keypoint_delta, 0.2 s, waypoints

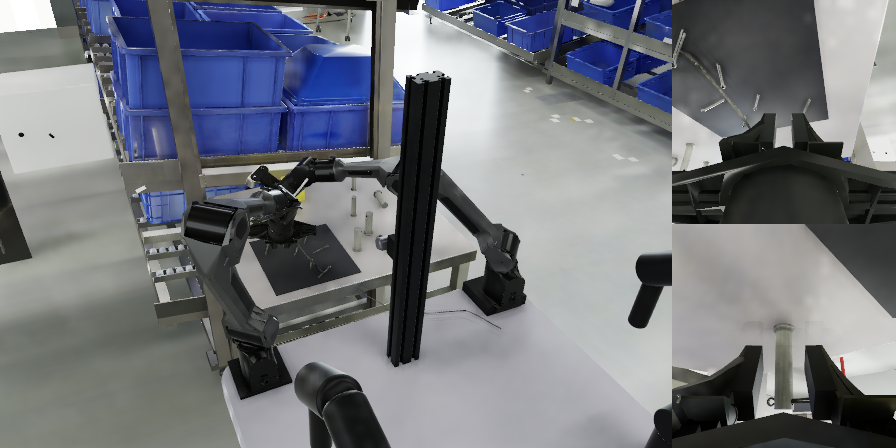R -207 836 1269, -61 75 24, -36 0 -93, 30. L -135 799 1092, -9 85 52, -99 -4 -12, 15. Camera 870, 0 56 83, 100 0 0

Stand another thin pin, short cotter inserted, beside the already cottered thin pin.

R600454507543510526513508531 L554542498523484533533480522
